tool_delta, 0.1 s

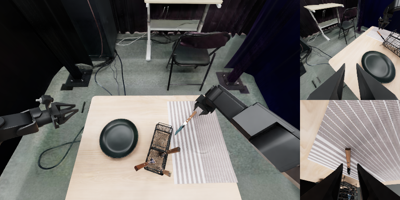R 281 648 297, -24 96 -13, 69 7 -72, 35. L -344 498 243, 66 47 59, 67 0 -74, 28. Base. Camera 701, 0 87 50, 100 0 0

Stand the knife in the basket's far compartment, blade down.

R500494511497496501501 L500500500500500500501 B500500500
